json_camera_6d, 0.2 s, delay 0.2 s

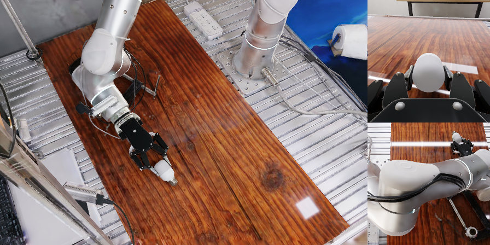R -71 151 1038, 63 78 -6, -75 58 -32, 46. Camera 1015, 2 -48 -88
{"arm": {"position": [-0.071, 0.151, 1.038], "rotation": [0.213, -0.243, -0.946, -0.748, 0.582, -0.318], "gripper": 0.046}}

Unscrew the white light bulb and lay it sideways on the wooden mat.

{"arm": {"position": [-0.074, 0.151, 1.036], "rotation": [0.222, -0.254, -0.941, -0.746, 0.578, -0.331], "gripper": 0.075}}
